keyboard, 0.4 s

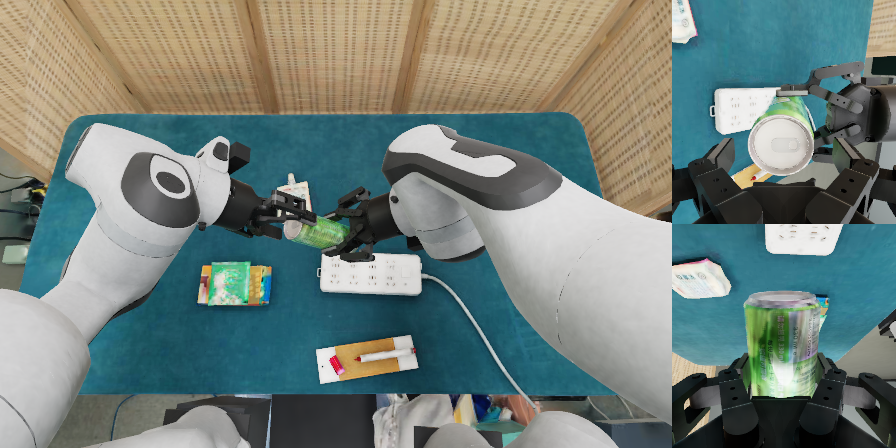R -14 665 245, -78 62 -4, 3 -2 -100, 54. L -73 609 238, 68 73 -1, 73 -68 2, 85. Camera 854, 0 93 37, 100 0 0

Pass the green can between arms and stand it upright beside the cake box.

R> x40 L> d1 f1
